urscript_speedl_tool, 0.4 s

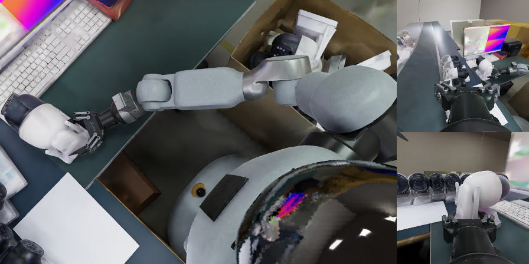R -374 988 152, -88 23 -41, -42 0 91, 77. L -425 694 -212, -38 57 73, 89 0 46, 102. Camera 1047, 0 98 18, 100 0 0

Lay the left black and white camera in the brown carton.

speedl(in_tool([0.000, 0.003, 0.001, 0.01, 0.00, -0.01]), a=5) # right
rq_move(131) # right
speedl(in_tool([0.000, 0.000, 0.000, 0.00, 0.00, 0.00]), a=5) # left
rq_move(0) # left
